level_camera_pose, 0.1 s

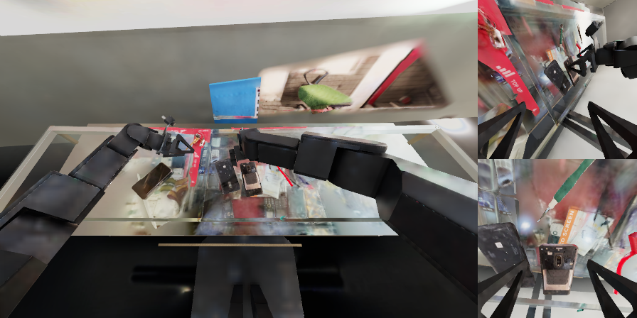R 27 571 324, 1 100 1, 98 -1 20, 94. L -209 477 317, 75 66 3, 63 -70 -33, 99. Base. Camera 611, -2 86 51, 100 2 0
R507643331501600501598499520094 L448619329575566503563430467099 B500500500

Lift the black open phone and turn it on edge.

R507644330501600501598499520095 L448619329575566502563430467100
